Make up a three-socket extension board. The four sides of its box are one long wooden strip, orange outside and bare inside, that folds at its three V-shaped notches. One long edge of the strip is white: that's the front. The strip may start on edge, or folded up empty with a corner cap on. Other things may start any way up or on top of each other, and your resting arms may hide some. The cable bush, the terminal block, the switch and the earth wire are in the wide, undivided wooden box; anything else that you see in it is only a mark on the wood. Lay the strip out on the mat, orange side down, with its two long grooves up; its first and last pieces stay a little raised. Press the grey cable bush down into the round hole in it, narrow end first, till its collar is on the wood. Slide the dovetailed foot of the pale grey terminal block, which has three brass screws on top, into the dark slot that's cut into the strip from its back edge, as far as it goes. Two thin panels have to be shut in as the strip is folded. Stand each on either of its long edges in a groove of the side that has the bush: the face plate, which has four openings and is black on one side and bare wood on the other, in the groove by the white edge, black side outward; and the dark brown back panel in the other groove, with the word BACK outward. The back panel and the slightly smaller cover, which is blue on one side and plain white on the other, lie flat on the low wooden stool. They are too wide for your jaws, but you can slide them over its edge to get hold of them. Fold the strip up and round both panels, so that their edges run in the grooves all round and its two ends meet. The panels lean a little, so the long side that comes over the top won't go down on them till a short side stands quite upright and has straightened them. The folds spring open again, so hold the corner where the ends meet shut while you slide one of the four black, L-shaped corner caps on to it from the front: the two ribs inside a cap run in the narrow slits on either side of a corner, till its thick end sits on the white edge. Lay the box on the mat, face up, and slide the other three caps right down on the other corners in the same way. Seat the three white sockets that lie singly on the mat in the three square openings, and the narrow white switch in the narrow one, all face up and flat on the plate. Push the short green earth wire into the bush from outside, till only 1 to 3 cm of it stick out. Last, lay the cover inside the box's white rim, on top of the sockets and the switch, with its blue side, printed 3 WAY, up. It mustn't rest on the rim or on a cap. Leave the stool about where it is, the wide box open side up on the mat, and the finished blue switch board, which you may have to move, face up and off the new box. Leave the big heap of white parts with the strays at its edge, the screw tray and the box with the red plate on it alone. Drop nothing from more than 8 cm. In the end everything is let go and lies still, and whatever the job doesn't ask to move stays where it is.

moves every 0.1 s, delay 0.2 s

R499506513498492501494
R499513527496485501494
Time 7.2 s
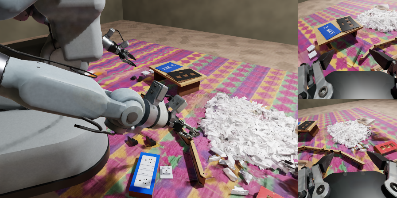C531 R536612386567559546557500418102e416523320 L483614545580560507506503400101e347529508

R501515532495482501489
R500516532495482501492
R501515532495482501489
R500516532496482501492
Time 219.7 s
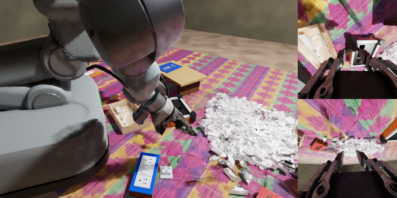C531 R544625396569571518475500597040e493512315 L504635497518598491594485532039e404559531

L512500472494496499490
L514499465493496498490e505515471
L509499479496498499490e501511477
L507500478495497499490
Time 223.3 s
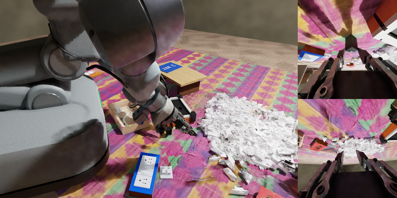C531 R544625396569571518475500597040e493512315 L526656436537581454579499562039e413572493

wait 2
L500500500499500500517
L500500500499500500517
L500500500500500500514
L500500500500500500505
hold
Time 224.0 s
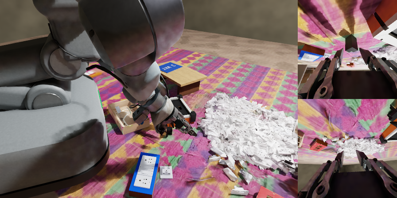C531 R544625396569571518475500597040e493512315 L526656436537581454579499561053e413572493

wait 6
L498494503
L495489506
L492480514502501500500
L490474520503502500500
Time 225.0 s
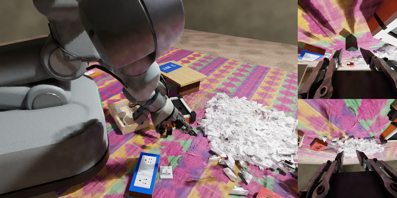C531 R544625396569571518475500597040e493512315 L525654437537581454579499561054e411572495

L493472519503503499500
L494475520505504499500
L494476524508505500500
L495474526508506500500
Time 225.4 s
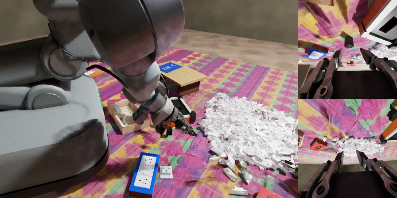C531 R544625396569571518475500597040e493512315 L521646444535583456581497559054e408571501

L499481516505505499500
L498487520505504499500e498498508
L493490527506505500500e496497510
L495488535507505500500
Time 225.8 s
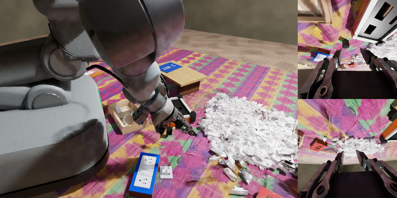C531 R544625396569571518475500597040e493512315 L519639454532587462585492552054e409569511

L497492524505504500500
L499494523505504499500e498498504
L495497529506505500500e495498504
L495496535506504500500
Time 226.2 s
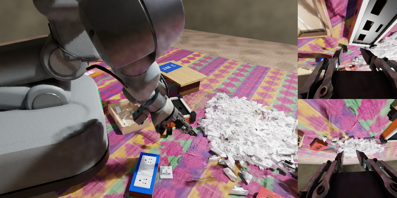C531 R544625396569571518475500597040e493512315 L517635465529590467588488545054e408567517

L497497525505503500500
L497497525505503500500
L495497530506505500500e497494512
L495498537507505500500e497493515
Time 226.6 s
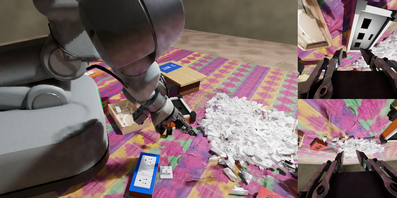C531 R544625396569571518475500597040e493512315 L515635477526593473591485539054e407565521

L497498524504503500500
L496498524505503500506
L495497530506505500506
L495497537507505501500
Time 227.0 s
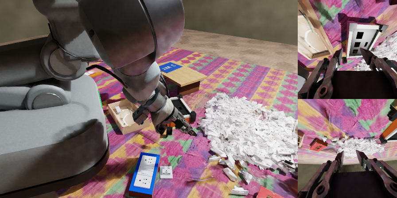C531 R544625396569571518475500597040e493512315 L512634490524595480593483532056e406562527

L498497525504503500500
L498498524504504500500
L494499530506505501500e499485523
L494498537507504501500e498481526
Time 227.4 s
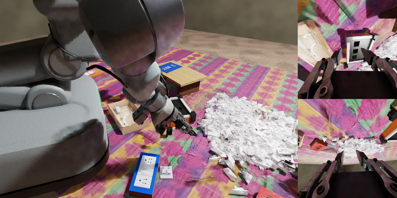C531 R544625396569571518475500597040e493512315 L510633502523596485595481524060e405558534

L496499524505503500500
L496499523504504500500
L494499530506505500500
L494498537507505501500
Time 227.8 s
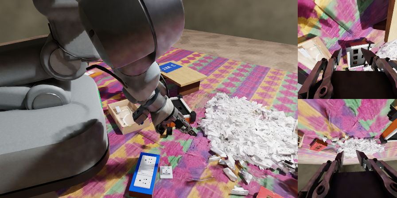C531 R544625396569571518475500597040e493512315 L508633514521597492597480516060e404552542

L496499524504503501500e500485516
L497499525505503500505e499484517
L494499531506505500505
L493499536507505501500
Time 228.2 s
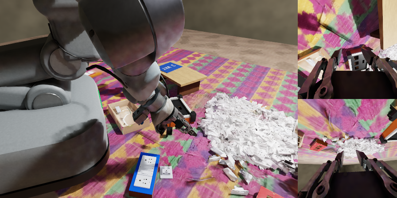C531 R544625396569571518475500597040e493512315 L507632525521598498597480510060e403547547

L496499525505503501500
L497499524504503500500
L495499531506505500500
L492499538507505501500
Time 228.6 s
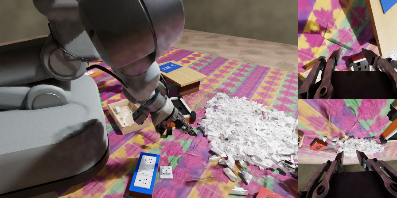C531 R544625396569571518475500597040e493512315 L505631538520598505598480501064e402541552

L495499525504503501500
L495499525505503500500
L495499531506504500500
L492499537507505501500
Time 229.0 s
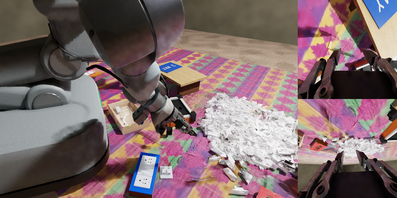C531 R544625396569571518475500597040e493512315 L503630550521597511598480494064e400536556

L495499526505503501500
L495500525504503501505
L495499530505505500505
L492498539507505501500
